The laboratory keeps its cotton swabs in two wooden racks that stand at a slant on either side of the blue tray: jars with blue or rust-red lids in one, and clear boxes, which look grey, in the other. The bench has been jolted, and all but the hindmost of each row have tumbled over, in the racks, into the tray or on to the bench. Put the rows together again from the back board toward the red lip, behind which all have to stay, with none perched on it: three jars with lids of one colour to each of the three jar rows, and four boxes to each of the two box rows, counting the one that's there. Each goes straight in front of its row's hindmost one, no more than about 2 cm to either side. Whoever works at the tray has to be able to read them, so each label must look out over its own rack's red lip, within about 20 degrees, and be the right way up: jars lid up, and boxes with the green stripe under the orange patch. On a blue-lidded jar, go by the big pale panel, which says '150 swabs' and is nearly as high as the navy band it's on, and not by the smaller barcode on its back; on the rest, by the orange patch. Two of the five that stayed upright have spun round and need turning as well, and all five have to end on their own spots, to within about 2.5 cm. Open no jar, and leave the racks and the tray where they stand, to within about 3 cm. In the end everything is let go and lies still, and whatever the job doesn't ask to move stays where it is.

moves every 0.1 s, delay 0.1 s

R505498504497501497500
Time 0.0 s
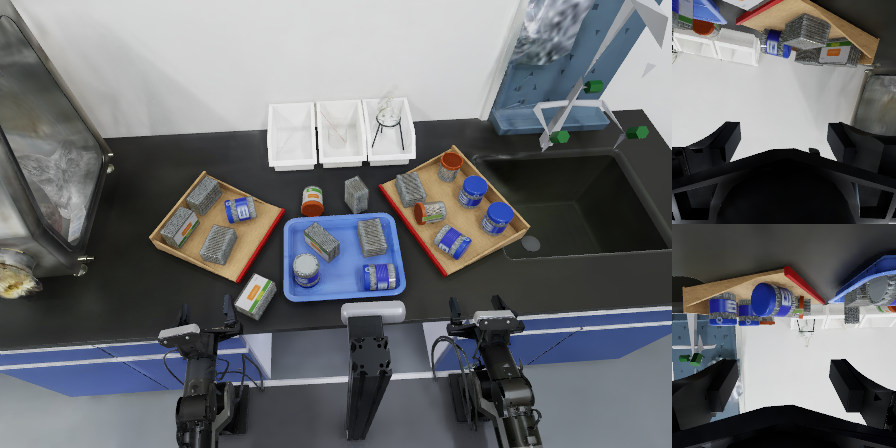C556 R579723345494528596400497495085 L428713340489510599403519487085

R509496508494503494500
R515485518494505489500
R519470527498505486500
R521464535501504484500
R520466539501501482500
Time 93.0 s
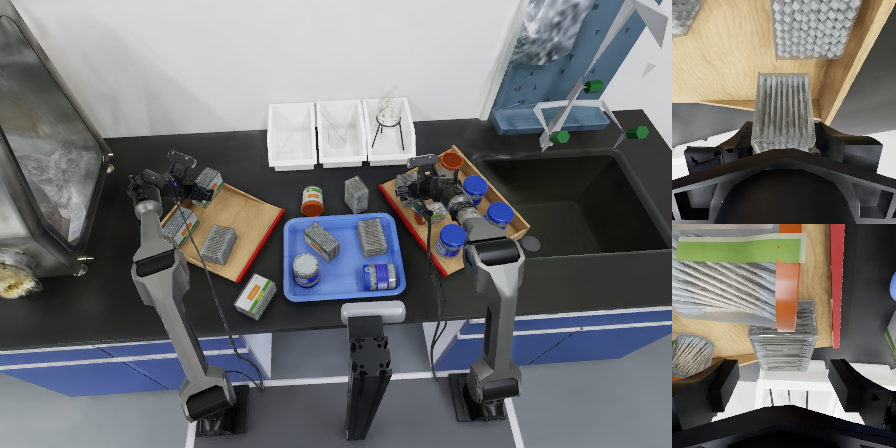C556 R559740440488577563402501480083 L403734437527577558410500543045

R496519518 L495524502502499498490
R496517517 L494522503502498498490
R496514516 L493520504
R496511515 L495516504
R496509514 L497513504
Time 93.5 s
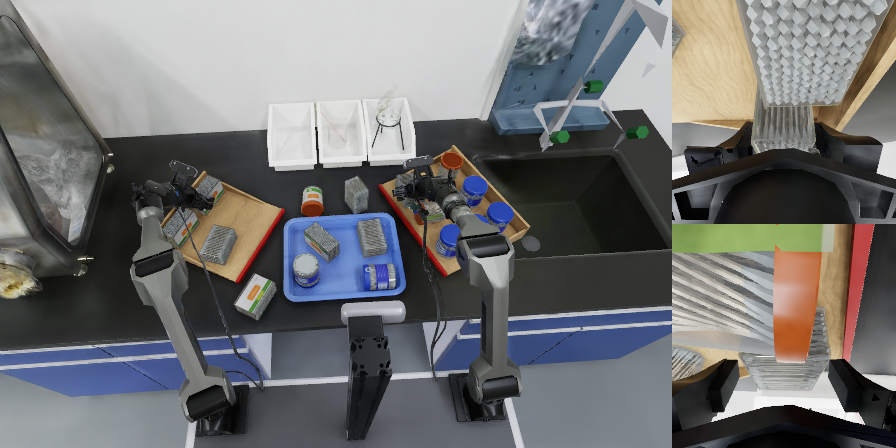C556 R558748446488577562402500480083 L400743437527576559409499543045

R496506511 L499508503
R496504508 L500505502
R496501505 L500502502
R496498504 L500502501
R497497504 L500502501501500498514
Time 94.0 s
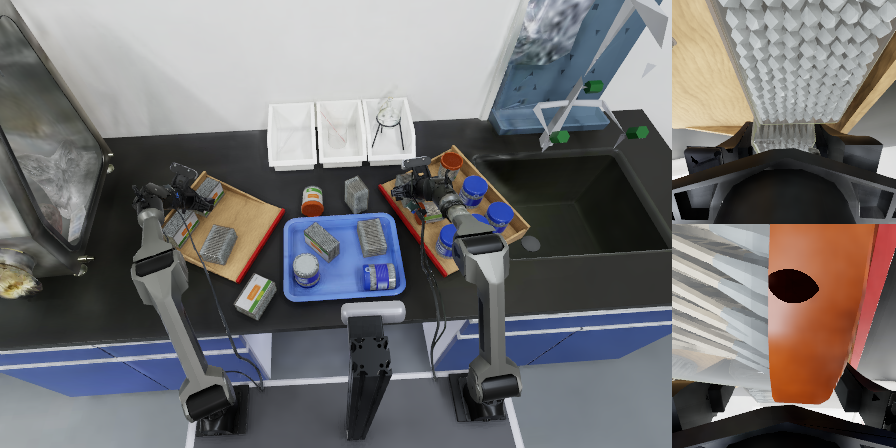C556 R558751448488577562402501480083 L400745437527576559409499542045

R497497503 L500502501501500498510
R496497503 L500502501500500498506
R497498502 L500503500
R497498502500500500467 L501494499
R497499501500500500467 L501483499
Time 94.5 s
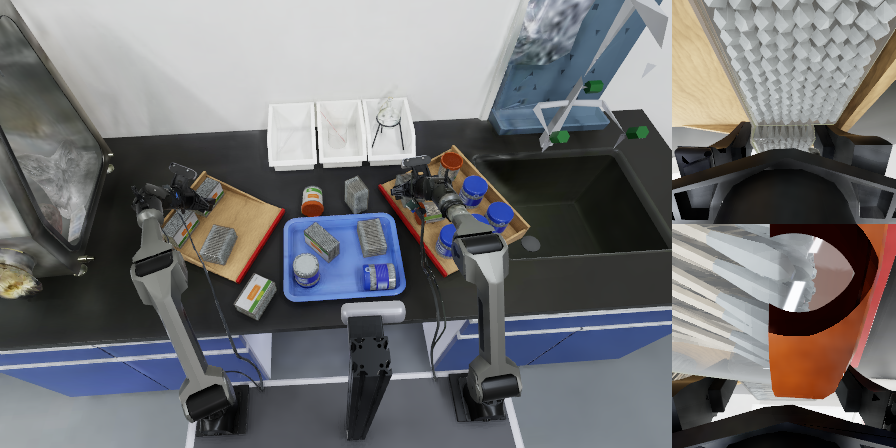C556 R558750449488577563402501480070 L400745438528575560409500542055

R498500500500500500481 L504469497500500502500
R499500499500500500483 L505459495500500505500
R499500499500500500483 L504466496500501505500
R499500499500500500483 L510470496503502510517
L517475495504503516517
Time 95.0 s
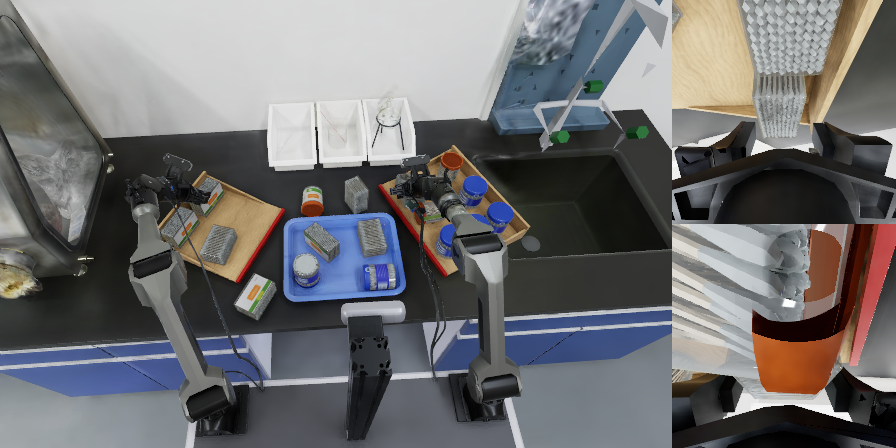C556 R558750450488577563402501480069 L399735437525575561409497541059

R500491499 L522480494506504521509
R500482499 L522483496508505524500
R500468498 L520487496509506525500
R500455499 L517489496510506525500
R500459501 L510491498508505519500
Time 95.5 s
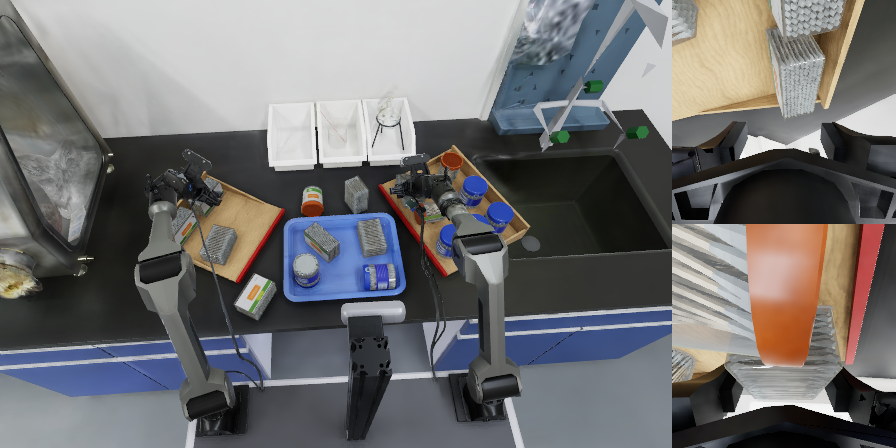C556 R557746448488578561402501480069 L409728434508575565417469546071

R497456499503498500490 L509491500508505517500
R493456496502495500490 L509490500508506517500
R490454494502494500490 L511490500509506518500
R483454489504489500490 L514489500510508518500
R476457485504486500490 L515487500511509518500
